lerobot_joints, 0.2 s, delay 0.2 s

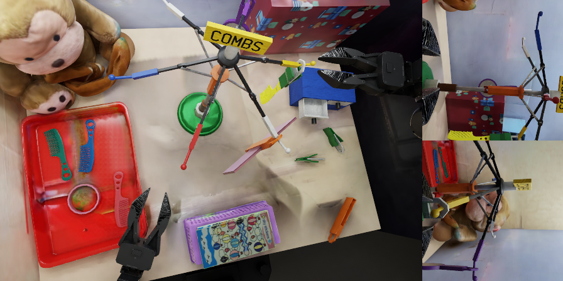R joints -28 -42 17 -70 -40 -3 76, 530 -220 300, 28 95 -10, 96 -28 0, 28. L joints 33 22 -15 -83 17 -54 -12, 307 176 139, 90 -42 11, -42 -91 2, 36. Camera 325 142 731, 16 -19 -97, -15 -97 17
{"right_j1.pos": -27.5, "right_j2.pos": -42.1, "right_j3.pos": 17.2, "right_j4.pos": -69.6, "right_j5.pos": -40.3, "right_j6.pos": -2.8, "right_j7.pos": 75.9, "right_grip.pos": 30, "left_j1.pos": 32.8, "left_j2.pos": 22.2, "left_j3.pos": -14.6, "left_j4.pos": -82.9, "left_j5.pos": 16.5, "left_j6.pos": -53.9, "left_j7.pos": -11.7, "left_grip.pos": 39}

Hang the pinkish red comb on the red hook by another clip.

{"right_j1.pos": -19.5, "right_j2.pos": -51.0, "right_j3.pos": 17.4, "right_j4.pos": -72.4, "right_j5.pos": -35.1, "right_j6.pos": -6.8, "right_j7.pos": 77.1, "right_grip.pos": 47, "left_j1.pos": 49.8, "left_j2.pos": 22.2, "left_j3.pos": -5.4, "left_j4.pos": -125.2, "left_j5.pos": 15.9, "left_j6.pos": 2.6, "left_j7.pos": 14.9, "left_grip.pos": 39}
